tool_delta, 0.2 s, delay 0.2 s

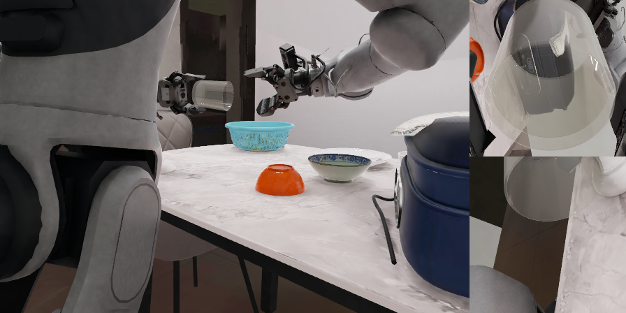R 40 4 882, -93 16 32, 32 79 52, 101. L -85 8 936, 98 5 -17, 1 -98 -20, 72. Camera 222, 0 18 98, 100 0 0

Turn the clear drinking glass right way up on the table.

R506496528513513514501 L496504495491503496480
